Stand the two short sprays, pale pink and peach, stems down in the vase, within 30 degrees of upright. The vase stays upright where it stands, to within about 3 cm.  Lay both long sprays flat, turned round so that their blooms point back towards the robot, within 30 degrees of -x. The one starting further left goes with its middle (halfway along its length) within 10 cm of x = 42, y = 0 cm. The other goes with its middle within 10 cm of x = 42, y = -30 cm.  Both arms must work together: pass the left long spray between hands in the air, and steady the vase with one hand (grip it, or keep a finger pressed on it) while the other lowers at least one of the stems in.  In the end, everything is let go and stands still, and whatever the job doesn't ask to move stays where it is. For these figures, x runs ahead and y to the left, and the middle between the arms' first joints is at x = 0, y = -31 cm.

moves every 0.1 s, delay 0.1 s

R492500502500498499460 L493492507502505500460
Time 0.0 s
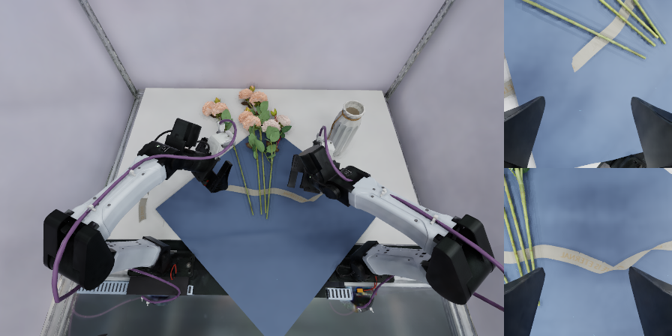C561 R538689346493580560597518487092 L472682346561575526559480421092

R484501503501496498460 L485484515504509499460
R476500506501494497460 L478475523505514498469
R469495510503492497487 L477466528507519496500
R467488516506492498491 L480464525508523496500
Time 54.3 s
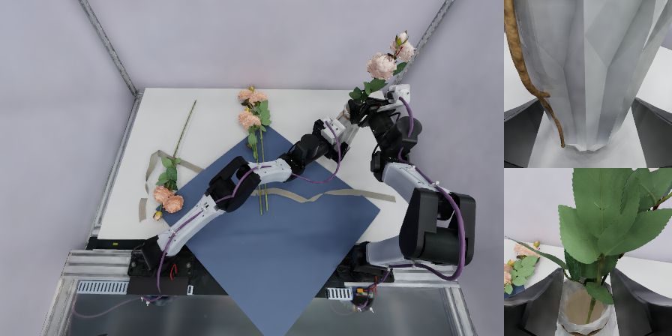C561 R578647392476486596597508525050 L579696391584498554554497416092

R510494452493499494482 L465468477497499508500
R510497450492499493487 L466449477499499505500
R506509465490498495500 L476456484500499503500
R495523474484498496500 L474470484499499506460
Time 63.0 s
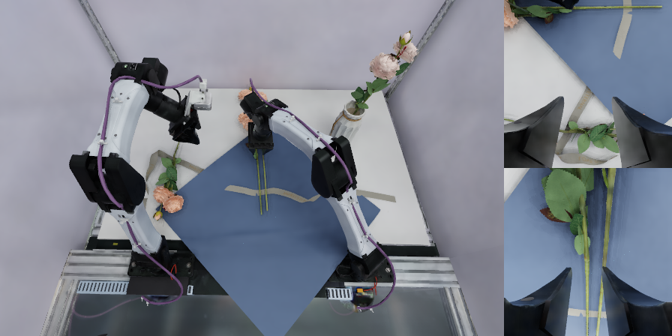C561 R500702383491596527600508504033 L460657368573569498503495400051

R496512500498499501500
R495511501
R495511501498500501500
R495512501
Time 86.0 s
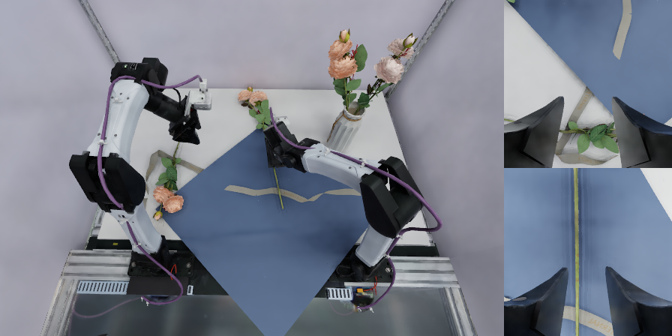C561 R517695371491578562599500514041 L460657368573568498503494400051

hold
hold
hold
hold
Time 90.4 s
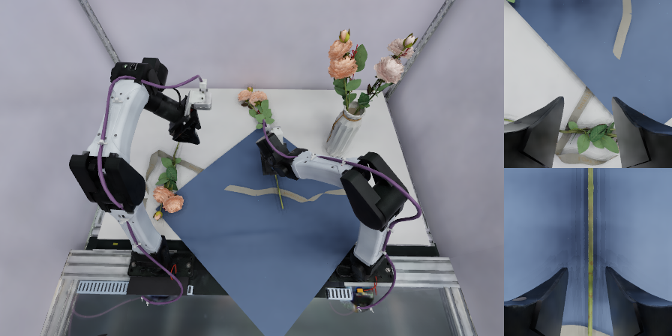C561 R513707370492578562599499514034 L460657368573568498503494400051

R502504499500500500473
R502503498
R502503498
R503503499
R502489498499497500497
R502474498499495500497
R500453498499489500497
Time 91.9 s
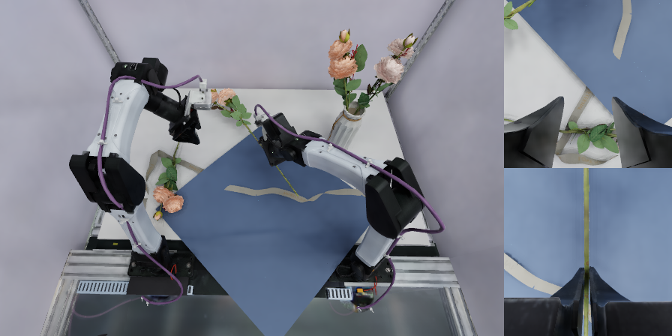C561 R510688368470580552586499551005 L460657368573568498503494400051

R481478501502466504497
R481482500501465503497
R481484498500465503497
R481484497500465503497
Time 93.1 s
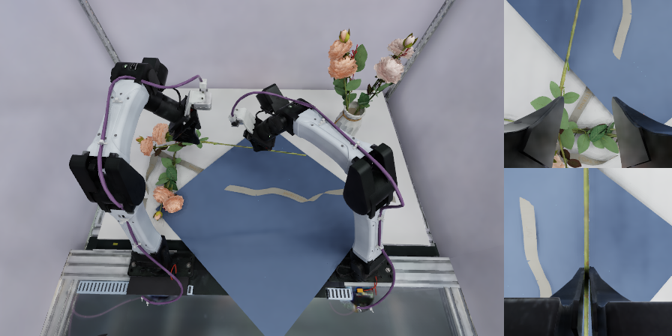C561 R497679370442580512518498598005 L460657368573568498503494400051

R496490486496481505497
R501492485495489505497
R499490489496492505497
R497489492497494506497
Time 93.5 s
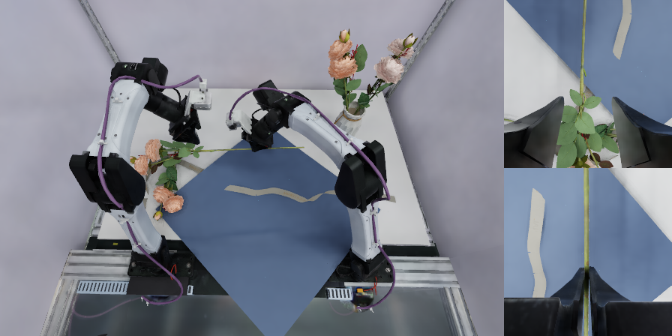C561 R496679368442581502502499600005 L460657368573568498503494400051

R497489493497495506497
R496489494497496507497
R496489494497496507497
R496489494497496507497
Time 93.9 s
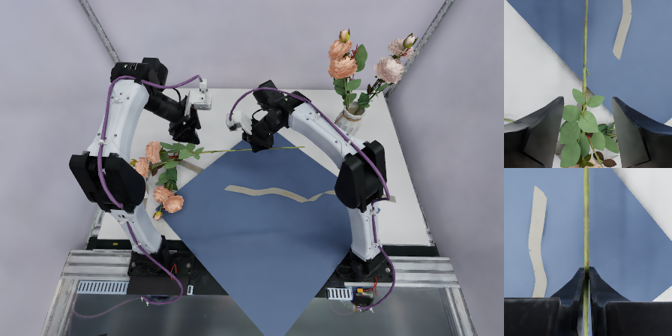C561 R496679368442581501501499600005 L460657368573568498503494400051

R496489494497496507497
R496489494497496507497
R496489494497496507497
R497490494497497506497
R497491495497497505497
R497491496498498504497
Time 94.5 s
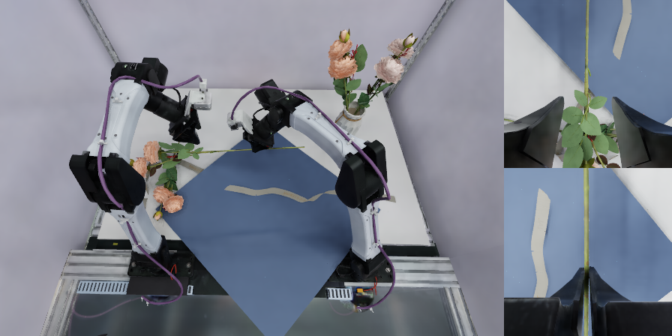C561 R496678367440580499499501600005 L460657368573568498503494400051

R496492496499498503497
R497493497
R497494497
R497494498
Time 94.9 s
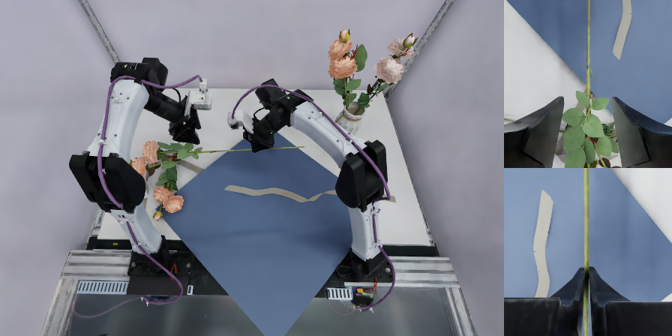C561 R496678367439579498499502600005 L460657368573568498503494400051

R497494498
R497494498
R497495498
R497496498
R497496498
R497495498
R497496498 L502512500500500499492
R497496498 L504524500500500498492
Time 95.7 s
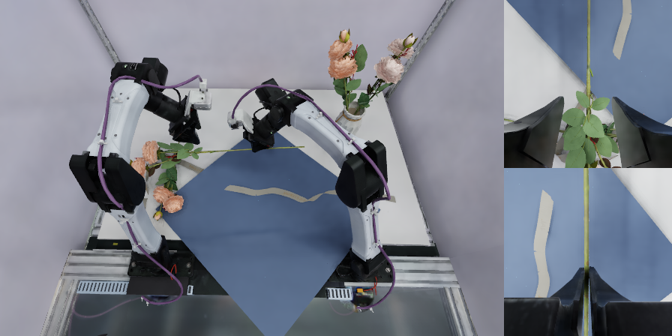C561 R496677367439579498499501600005 L460657368573568498503494400049

R497495498 L506538500500500498494
R497496498 L508538504503500497500
R497496498 L509532508506500496500
R497496498 L510518510507500496500
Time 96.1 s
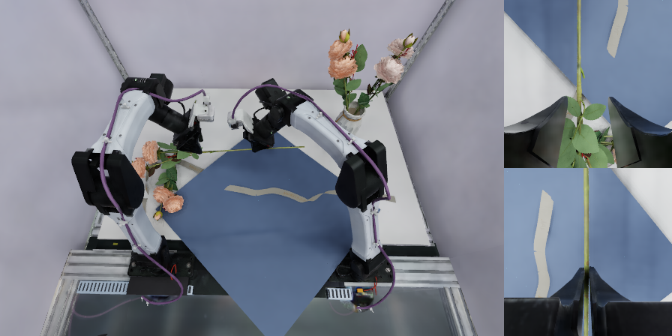C561 R496677367439579498499501600005 L460670365573568494503488401043

R497496498 L509513510507500496500
R497496498 L508511508506500496500
R497496498 L507513504504500497500
R498496498 L507512503504500497500
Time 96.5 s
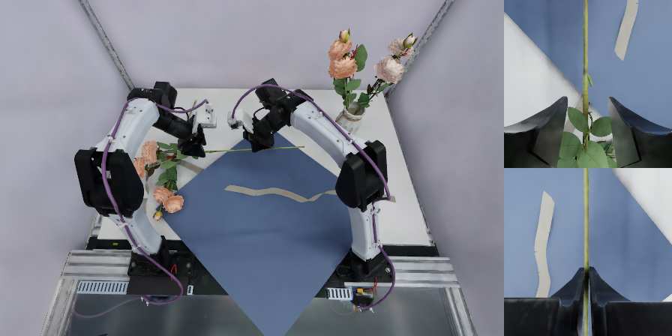C561 R496677367438578497498502600005 L461677367574568496503491400043

R499497499 L507507504504500497500
R500498499 L506504503504500497500
L505503503503500497500
L505504502503500497500
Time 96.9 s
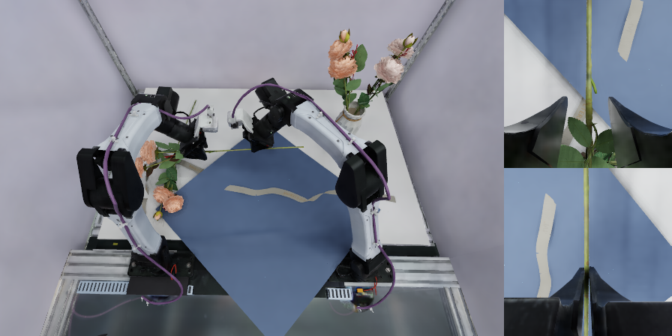C561 R496677366437578497498502600005 L461681367574567497503492400043

L505505501502500498500
L505506501
L504503501502500498460
L504501500502500498460
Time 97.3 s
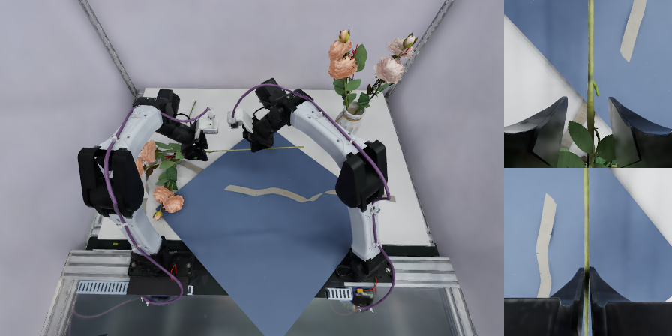C561 R496677366437578497498502600005 L462683367574567497503492400036

L504499500502500498471
L504498501
L503498501
L503498501
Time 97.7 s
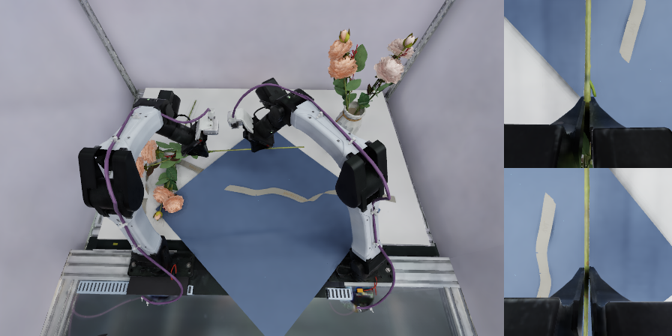C561 R496677367437578497498502600005 L462684367575566497503492400003

L503498501
L503498501
L503498501
L503498502
L503497502
L503497502
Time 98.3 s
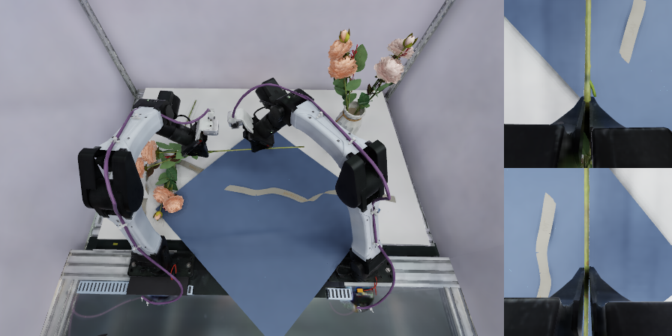C561 R496677367437578497498502600005 L462684367575566497503492400003

L503497502
L503498502
L503497502
L503498502
L503498502
L503498502
L503498502
L502497502
L502497502
L502497501
L502498501
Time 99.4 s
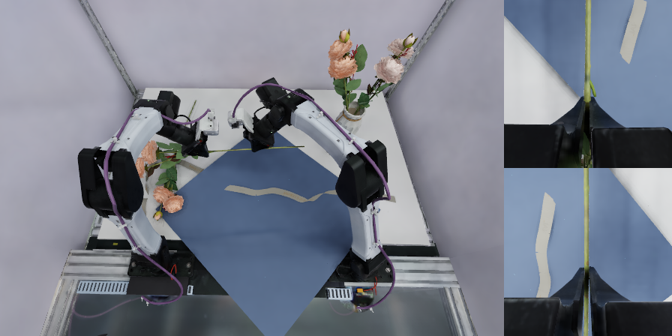C561 R496676367437578497498502600005 L462684367575566498504493400003

L502498501
L502498501
L502498501
L502498501
L502498501
L502498501
L502498501
L501498501
hold
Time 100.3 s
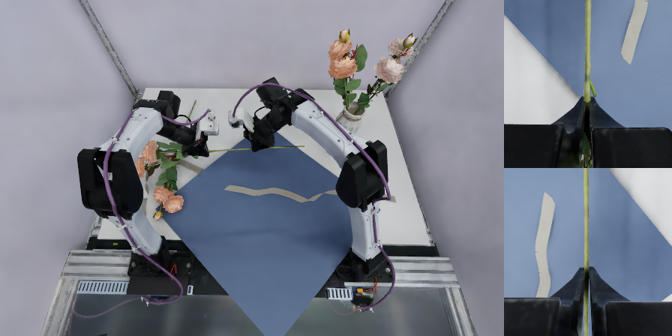C561 R496676367437578497498502600005 L462684367575566499504494400003

hold
R500501500500500500540
R500501500500500500540
R500501500500500500540
R500501501500501499509 L498500498
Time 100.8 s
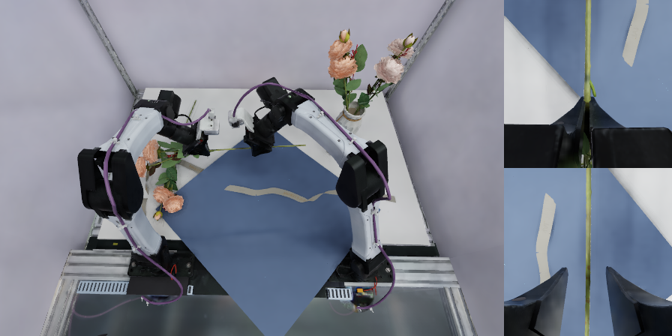C561 R496676367437577497498502600043 L463683368576565499503495400003

R501501501501501499505 L497501498
R501501501 L497501498
R501501501 L497501498
R501502502 L497501498
